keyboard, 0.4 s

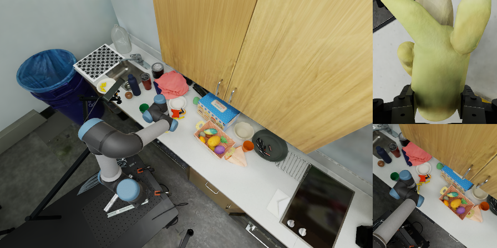R -144 1195 587, 9 97 -22, -38 23 90, 36. Camera 1272, 0 89 46, 100 0 0

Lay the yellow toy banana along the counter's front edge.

> f16 x36
